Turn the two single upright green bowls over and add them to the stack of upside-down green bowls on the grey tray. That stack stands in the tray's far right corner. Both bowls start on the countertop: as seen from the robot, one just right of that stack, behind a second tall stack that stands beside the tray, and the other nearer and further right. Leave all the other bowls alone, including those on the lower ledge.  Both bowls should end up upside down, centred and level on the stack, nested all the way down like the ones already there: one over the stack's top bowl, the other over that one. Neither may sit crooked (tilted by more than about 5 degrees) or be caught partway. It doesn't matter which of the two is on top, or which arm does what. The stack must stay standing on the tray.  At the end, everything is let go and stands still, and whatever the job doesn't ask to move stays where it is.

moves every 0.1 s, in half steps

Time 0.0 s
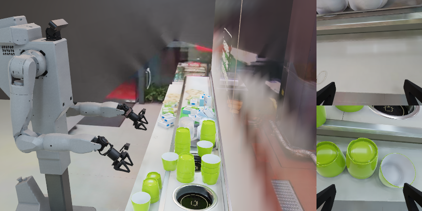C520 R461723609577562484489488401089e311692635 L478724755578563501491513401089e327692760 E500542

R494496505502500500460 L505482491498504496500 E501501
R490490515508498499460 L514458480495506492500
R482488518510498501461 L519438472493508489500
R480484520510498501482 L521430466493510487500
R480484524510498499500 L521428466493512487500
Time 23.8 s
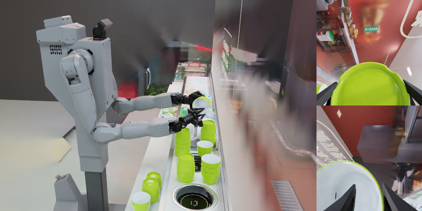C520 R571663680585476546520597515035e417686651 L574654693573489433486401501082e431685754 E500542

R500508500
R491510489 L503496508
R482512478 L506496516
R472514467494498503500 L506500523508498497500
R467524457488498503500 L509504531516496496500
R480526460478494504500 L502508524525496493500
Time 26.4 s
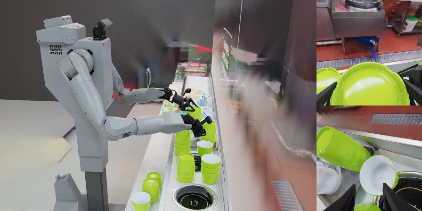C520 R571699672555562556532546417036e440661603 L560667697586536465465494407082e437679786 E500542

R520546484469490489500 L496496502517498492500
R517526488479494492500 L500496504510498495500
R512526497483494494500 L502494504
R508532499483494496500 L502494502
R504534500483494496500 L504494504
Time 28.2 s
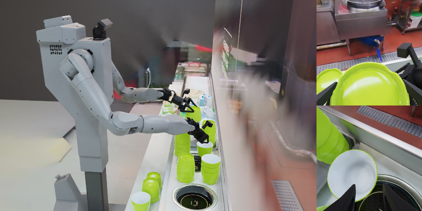C520 R576712672556570544546518413036e447655604 L560667697587536468465501406082e439677789 E500542

R500506496 L502494502
R500506496
R500506496
R500506496
R500506496
R500506496
R500504496
hold
R508510501498500502500 L517504510
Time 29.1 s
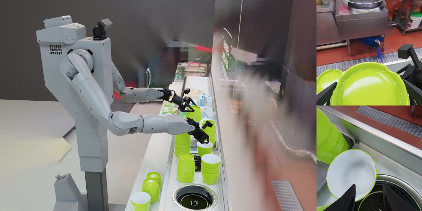C520 R576712671556570544546518413036e448655605 L560666697588536468465501406082e439677789 E500542

R517518504496500504500 L532510521
R521528512497498506500 L550514535
R526522519497498506500 L559520548
R526518517 L557518542
R524520518498498504500 L557518542
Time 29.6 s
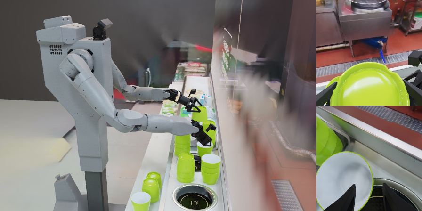C520 R580719673552574543546518413036e453654612 L572670705588536468465501406082e444673792 E500542

R520528516 L556518540
R519530510496500502500 L556518540
R513516511 L537510530
R509512511 L531512525
R509512507 L528516517
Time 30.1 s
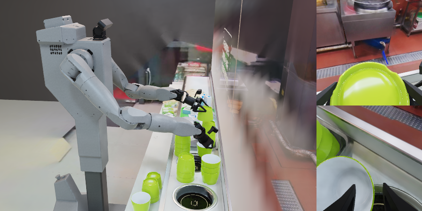C520 R584724676551575542546518413036e457653619 L582673712588535468465501406082e448670793 E500542

R508516503 L530520521
R505514506 L524518518
R505510506 L517512510
R505506506 L513508507
R504504504 L509510505
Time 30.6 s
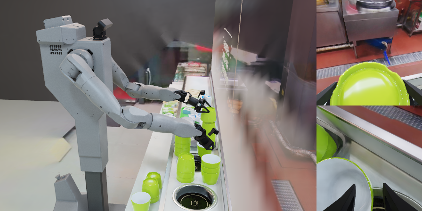C520 R585727676551575542546518413036e459653622 L588675716588536469466501406082e450669793 E500542

R504506504 L509514505
R504506504 L509516505
R504508504 L509516505
R502506504 L509514505
R502502502500500500464 L504510502e497504492
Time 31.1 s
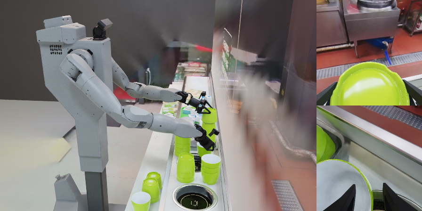C520 R585728677551575542546518413028e459653624 L590678718588536469466501406082e451668793 E500542

R502502502500500500464 L500506498e497506492
R502500500500500500479 L496508498
R502500500500500500494 L496510496
R500500500500500500493 L496508496
R500500500500500500493 L496508496
L496508496
L498508496
L498508496
L498506496
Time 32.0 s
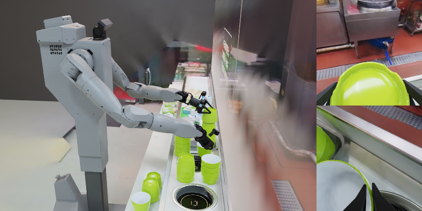C520 R586728677550575542546518413007e459653624 L590677718588535469466502406082e450669792 E500542

L498506498
L498506500
L498506498
L498504500
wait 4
L500506498
L500512498
L500510498
L500512500
L500514498
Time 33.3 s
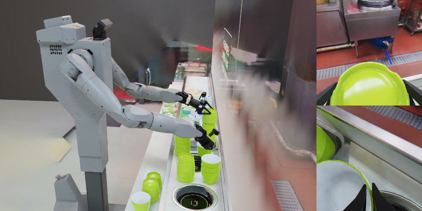C520 R586728677550575542546518413007e459653624 L591679719588536469466502406082e450669792 E500542

L500514498
L498516498
L498516496
L500514498
L500514498
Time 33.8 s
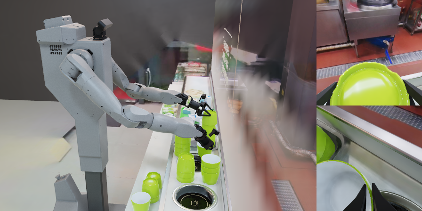C520 R586728677550575542546518413007e459653624 L590683718588536469466502406082e450669792 E500542

L500514498
L500512498
L500514498
L498516498
L498514498
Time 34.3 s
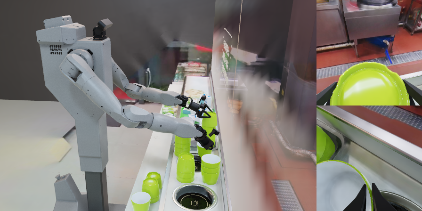C520 R586728677550575542546518413007e459653624 L590685718588535469466502406082e449670791 E500542

L498516498
L500516498
L500514498
L500514498
L500514498
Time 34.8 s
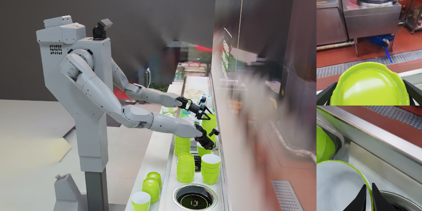C520 R586728677550575542546518413007e459653624 L590689718588536469466502406082e449670791 E500542

L500512498
L498514498
L500514500
L500514498
L500516500
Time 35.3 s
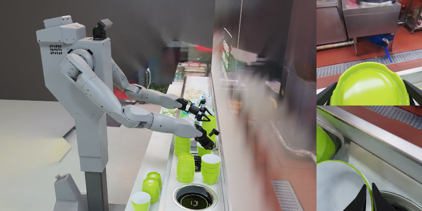C520 R586728677550575542546518413007e459653624 L590692718588536468466501406082e448671790 E500542

L500514500
L500512500
L500500500
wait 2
L500504502
R498482498500500498493 L500504500500500500514
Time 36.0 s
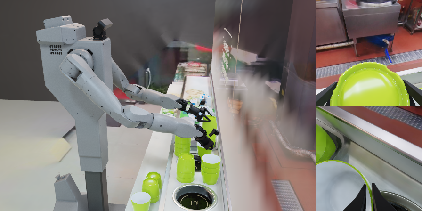C520 R586728677550575542546518413007e459653624 L590692718588535468466501406082e448671790 E500542

R495466492499500494493 L500504500500500500508
R491446487505502493493 L492492503500500500507
R493432473510508495493 L486480505
R495452472506506497493 L488482503
R492450477514510501493 L481472510496500502500
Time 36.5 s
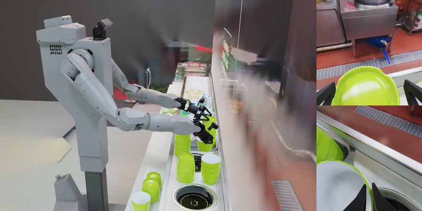C520 R585715674556571543543519412007e454654614 L588689716588534467464501407089e447672791 E500542

R488436483525516505493 L469454515490498503500
R487422491533518505493 L457444511480498502500
R484432486531520507493 L452450505472500503500
R486432479531522507493 L448460499466502506500
R484432482533520507493 L445464498464500506500
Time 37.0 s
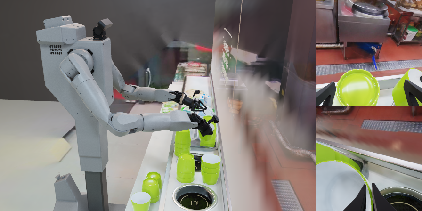C520 R583696671561561550525545414007e447658608 L578674718587528461465479409089e439674795 E500542

R483434488533518507493 L455468493465500508500e453528489
R483434490533518507493 L463474488465502510500e460528478
R486464497519510504493 L476490486479504506500
R486472503520506500493 L480496480477506508500
R486466505530510501494 L484494482469506511500
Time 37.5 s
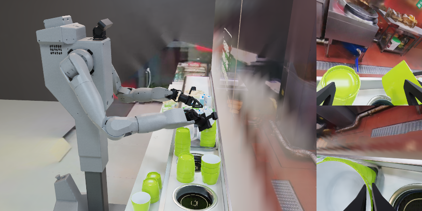C520 R580683668566551555513564424007e441662607 L572668717585523452466455418089e432679793 E500542

R487460507540512496494 L484490484463504514500
R487474513538510494494e468524503 L482490478465504512500
R484482524538508496494e469526511 L481490476465506512500
R482484524538506496494 L482490478463506514500
R484478520540508494494 L484490482463506514500
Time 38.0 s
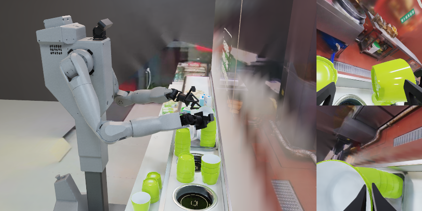C520 R578677671574529561510585448007e433669610 L569664713581515443469428438089e428683785 E500542

R484478520540508494494 L484488480465506512500
R484478522540508494494 L482490478465506514500e477520448
R486476524540508494494 L482490478463506514500e476520444
R486476524540508494494 L481486476461506512500
R486476524540508494494 L481490474463506512500
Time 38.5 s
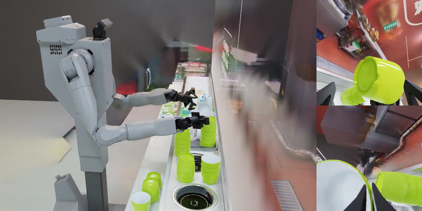C520 R575671675580504560512597477007e426677618 L565660709577503436475410465089e423687775 E500542

R484474522539508492494 L484490478463506514500
R484474520539508492494e472532561 L484488482463506514500
R486476520540508494494e473530565 L484488482465506512500
R486478522540508494494 L486490481467506511500
R488482521530504495494 L488494485473504511500
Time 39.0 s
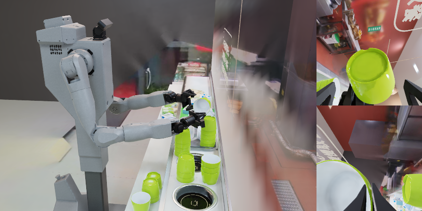C520 R572666679583482552517598507007e420683630 L562655705574491433483402495089e419689765 E500542

R490484515522502496494 L491496489481502508500
R496486500512502497494 L495500492490502503500
R501488494506502497494 L498504498
R501492494
R500492496 Le497500490
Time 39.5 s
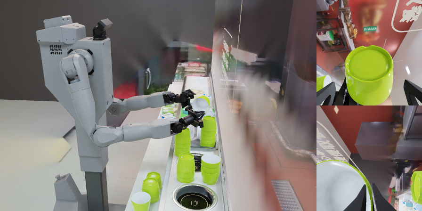C520 R571665680584477550518597514007e419684634 L561655703574488433486401501089e418689762 E500542

R500492496 Le497502490
R500492496
R500494496 L498506496
R500494496 L498506496
R500494498 L500504498
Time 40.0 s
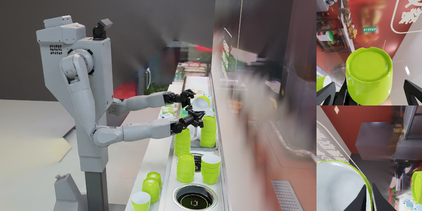C520 R571665680584477550518597514007e419684633 L561655704574488434486401502089e418689761 E500542

R500494498
R500494498
R500496498
hold
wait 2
L503500492
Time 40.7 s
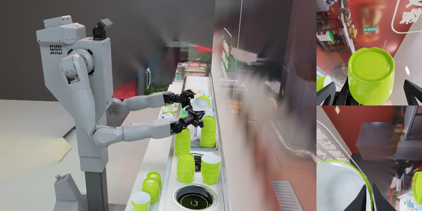C520 R571664680584476549519597515007e419684633 L561655704574488434486401502089e418690761 E500542

L508498483
L519496472502502500500
L527488465
L533482468502500498500
L532484475
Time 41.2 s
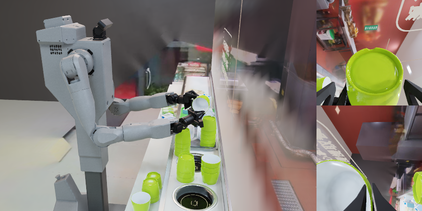C520 R571664680584476549519597515007e419684633 L566655697573489432486401500089e423688758 E500542

L524490483
L521494490
L519494490
L519494490
L517494490
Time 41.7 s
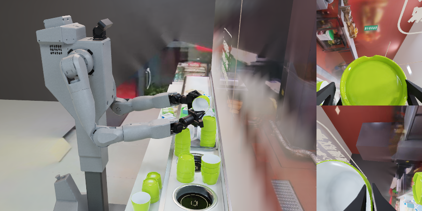C520 R571664680584476549519597515007e419684633 L570654695573489432486401500089e428687755 E500542

L512496495
L512498495
L513498493
L513498493
L508498495502500500494e511496507
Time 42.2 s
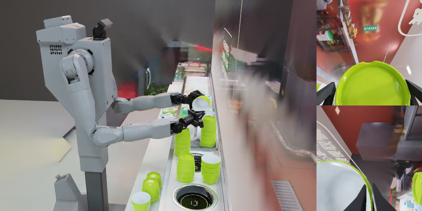C520 R572665680584476549519597515007e419684633 L573653693573488433485401501088e430685754 E500542

L502500500502500500494e507498509
L500502500502502502488
L500504502502502502488
L500504502502500502494
L500504502500500502494
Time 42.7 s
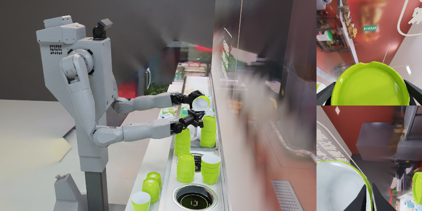C520 R571665680584476549519597515007e419684633 L573653692573488432485401501084e431685754 E500542

L500504500500500502494
L500504500502500502504
hold
hold
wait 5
R500498500500500500530
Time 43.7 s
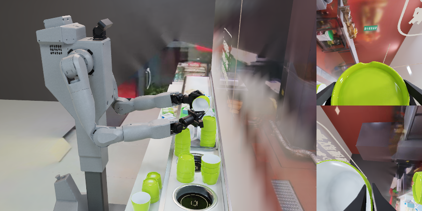C520 R571665680584476549519597515010e419684633 L573653692573490432486401500085e431685755 E500542

R500498500500500500530
R500500500500500500523
R502506498 L500490502
R502510498 L500492502
R502510498 L500494502
R502512500 L500494502
R491514489 L503494510
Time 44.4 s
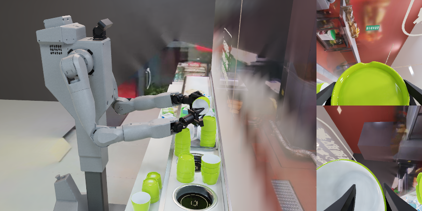C520 R571663680583475549520597516035e419684633 L573654692573491432487401499085e431685755 E500542

R482514478 L506494517
R466512459494500503500 L506498523506500495500
R456516440492502505500 L509502531514496495500
R454512426486502503500 L507504529525494493500
R456506424480502504500 L500504520531494493500
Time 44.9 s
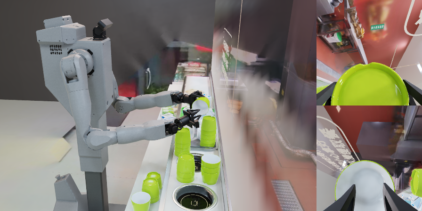C520 R564662671583476550520597512036e411685626 L574656696573496432485402490084e432685759 E500542

R467512449483502506500e464500460 L495490507521498492500
R467508449482502504500e464498462 L494488501521498490500
R463510450479500506500 L494492501525498489500
R464514460481498506500 L492492501521498492500
R468514441479502506500 L495492507525498489500
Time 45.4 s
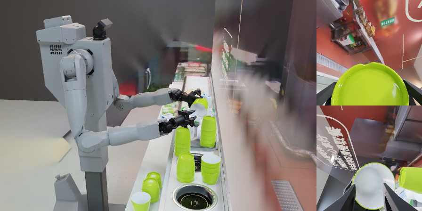C520 R555660657583487554519598495036e403683613 L571656696574506433478408467084e432684766 E500542

R468510439477504506500 L497494508529496489500
R469508457482500504500 L496492504523498492500
R476512462486500503500 L494488505523498490500
R480516464486502505500e476494478 L492492505533496487500e506494519
R484516480490502505500e481498492 L490492501537496486500e506494521
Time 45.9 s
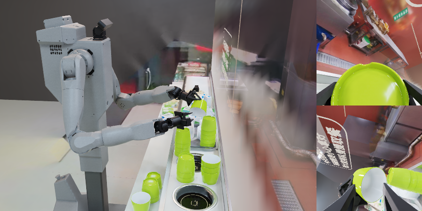C520 R549658647584494554518597482036e397680604 L569657697576517438472423443084e434683773 E500542

R493516493496502504500 L490492503535496486500
R500516496 L490490503537498486500
R500516498 L491490507537496486500
R500514496 L493488507537496486500
R500514498 L492490505537496486500
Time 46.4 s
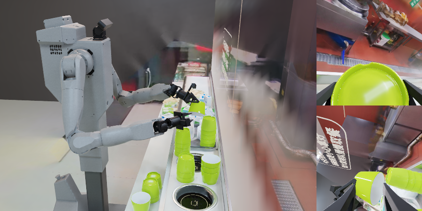C520 R548659647584495554517597482036e396680604 L566658697580529448467449421084e436681780 E500542

R500510498 L492490503537498486500
R500508498 L492490505537498486500
R502504498 L493490509537496486500
L495488509537496486500e516486516
L492488505535496486500
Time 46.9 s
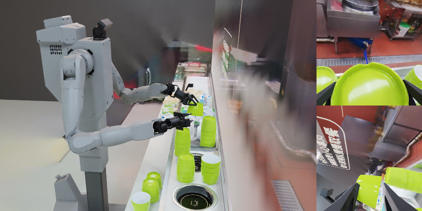C520 R548659647584496554516597481036e396680604 L563659698585536461465482408084e440678785 E500542

L492490503535496486500
L494490501527498489500
L498488504519498492500
L505486508509498493500e516486516
L505486506e511488513
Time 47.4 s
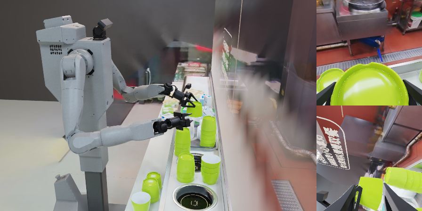C520 R548659647584496554516597481036e396680604 L561659697587538468465501406084e442675788 E500542

L505488506
L502492502
L504490500
L502490500
L502492502
L502494502
L502494502
L502494502
L502494502
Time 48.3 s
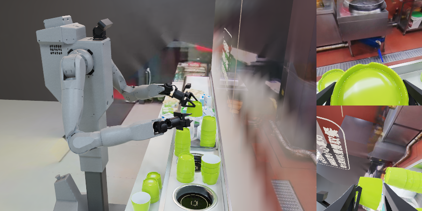C520 R548660647584496554516597481036e396680604 L561658698587537468465502406084e443675789 E500542

L502496502
L502496500
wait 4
L515504510
L528510519
L548516533
